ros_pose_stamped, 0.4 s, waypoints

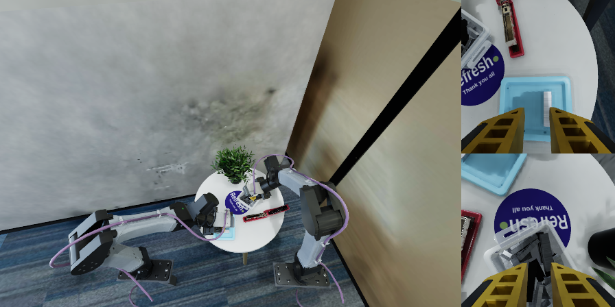R 313 -122 65, -3 62 -78, 88 38 27, 18. L 164 3 78, 12 -58 -81, -99 -2 -13, 20. Camera -110 -50 884, 64 3 -77, 3 -100 -2
right_pose: {position: {x: 0.3129, y: -0.1222, z: 0.0654}, orientation: {x: -0.483, y: -0.811, z: -0.277, w: 0.181}}
right_gripper: {position: 0.0183}
left_pose: {position: {x: 0.1642, y: 0.0028, z: 0.0777}, orientation: {x: 0.665, y: -0.680, z: 0.259, w: 0.169}}
left_gripper: {position: 0.0196}

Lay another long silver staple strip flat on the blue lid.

right_pose: {position: {x: 0.3294, y: -0.1040, z: 0.0564}, orientation: {x: -0.475, y: -0.811, z: -0.288, w: 0.181}}
right_gripper: {position: 0.0171}
left_pose: {position: {x: 0.1656, y: 0.0008, z: 0.0959}, orientation: {x: 0.660, y: -0.673, z: 0.285, w: 0.175}}
left_gripper: {position: 0.0188}
